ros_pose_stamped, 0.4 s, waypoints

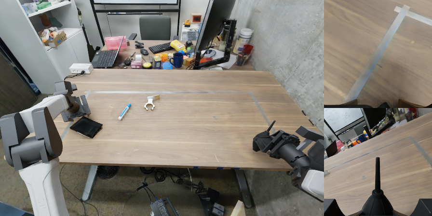R 365 -377 89, 95 15 -28, 2 -91 -42, 40. L 539 457 15, 54 29 -79, 47 -88 0, 74. Camera 27 13 633, 69 2 -72, 2 -100 0
right_pose: {position: {x: 0.3651, y: -0.3771, z: 0.0890}, orientation: {x: -0.790, y: 0.116, z: -0.573, w: 0.182}}
right_gripper: {position: 0.0402}
left_pose: {position: {x: 0.5386, y: 0.4575, z: 0.0153}, orientation: {x: -0.917, y: -0.231, z: -0.314, w: 0.081}}
left_gripper: {position: 0.0740}

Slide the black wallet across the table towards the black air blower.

right_pose: {position: {x: 0.3657, y: -0.3763, z: 0.0894}, orientation: {x: -0.791, y: 0.117, z: -0.572, w: 0.181}}
right_gripper: {position: 0.0147}
left_pose: {position: {x: 0.5105, y: 0.4288, z: 0.0282}, orientation: {x: -0.897, y: -0.282, z: -0.326, w: 0.092}}
